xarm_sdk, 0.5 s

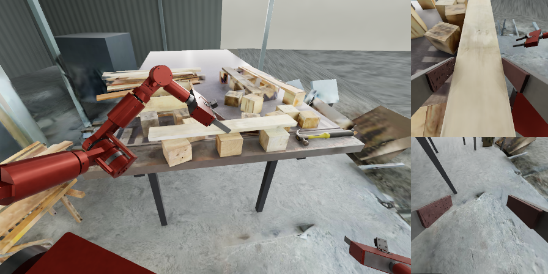R 599 -418 -221, 73 -2 -69, -1 -100 2, 94. L 693 161 127, 38 -65 -66, -86 -51 1, 73. Base. Head 20 35. Camera 103 21 488, 77 29 -57, 35 -94 0
right.set_servo_cartesian([599.0, -418.2, -221.3, 178.3, -46.5, 0.8])
right.set_gripper_position(850)
left.set_servo_cartesian([692.8, 160.5, 127.3, 179.5, -48.8, -58.9])
left.set_gripper_position(663)
base.move(0.0, 0.0, 0.0)
head.move(20.0, 34.8)

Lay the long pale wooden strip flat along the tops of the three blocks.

right.set_servo_cartesian([599.1, -418.3, -221.0, 178.3, -46.5, 0.8])
left.set_servo_cartesian([689.9, 158.1, 114.1, 179.6, -49.0, -59.0])
left.set_gripper_position(299)
head.move(19.9, 34.8)
